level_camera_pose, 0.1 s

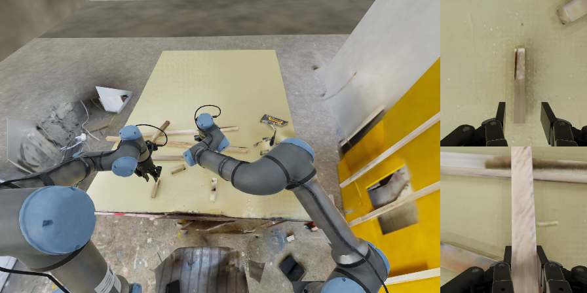R -107 943 846, -7 91 41, 99 0 17, 25. L -355 879 543, 1 100 -5, 100 -2 -7, 38. Camera 951, -2 76 65, 100 3 0
R473736461493591541599500517025 L411720386501600495600498493038

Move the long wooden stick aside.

R473730461493591541599500517000 L410717391501600495600498491038
